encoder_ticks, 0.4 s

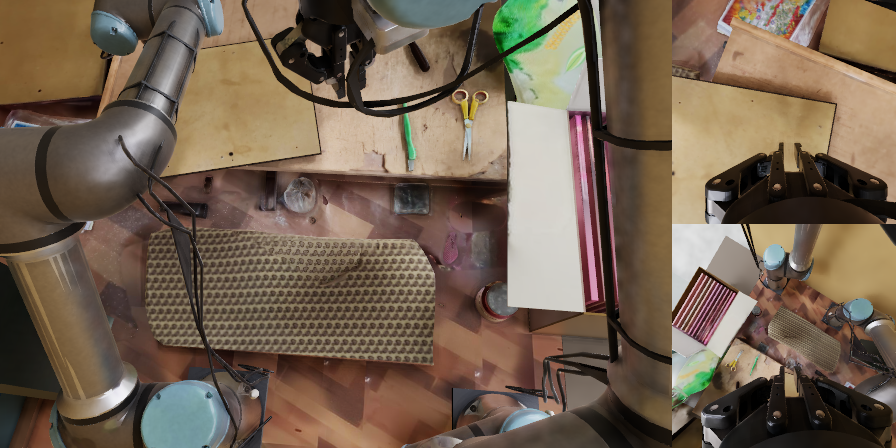R joints 112 -84 45 -51 -90 -9, 369 32 573, -1 0 -100, -52 85 0, 18. L joints 96 -46 67 -111 -90 74, 742 470 67, -1 0 -100, 93 38 -1, 20. Camera 80 3 976, 31 7 -95, 8 -100 -4
3321,1097,2560,1467,1024,1944,18,3135,1526,2813,786,1026,2885,20

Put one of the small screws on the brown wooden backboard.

3321,1097,2560,1467,1024,1944,18,2980,1469,2916,737,1020,2554,20
